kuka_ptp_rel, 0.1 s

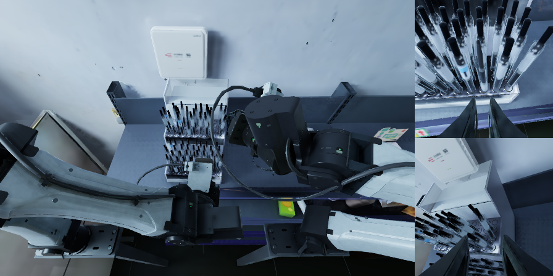R joints 60 52 42 -21 38 47, 232 -114 254, 87 29 -40, 10 -90 -43, 37. L joints -90 104 61 -35 -57 -78, 143 -27 99, 84 -11 -53, -11 -99 3, 16. Camera -78 -39 576, 61 0 -79, -1 -100 0

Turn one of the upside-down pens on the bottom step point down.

R: PTP_REL {A1 -0.33, A2 -0.56, A3 -0.54, A4 1.07, A5 -0.48, A6 0.62}
R: GRIP(40.3)
L: PTP_REL {A1 -0.15, A2 0.09, A3 0.14, A4 -0.49, A5 -0.07, A6 -0.04}
